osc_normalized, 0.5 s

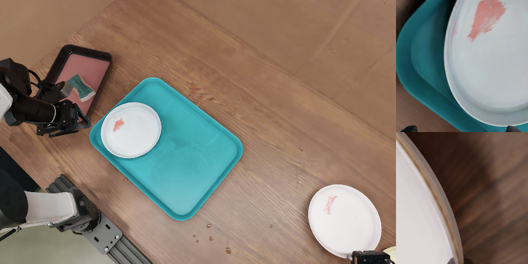R 365 -326 51, 28 24 -93, -70 -62 -37, 3. L 164 417 116, 32 -23 -92, 69 -61 39, 42. Camera 167 7 761, 27 23 -93, 65 -76 0

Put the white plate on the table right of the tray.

[0.002, -0.002, -0.076, 0.001, 0.000, 0.003, 1.00, -0.014, 0.030, -0.012, -0.038, 0.046, 0.020, 0.10]
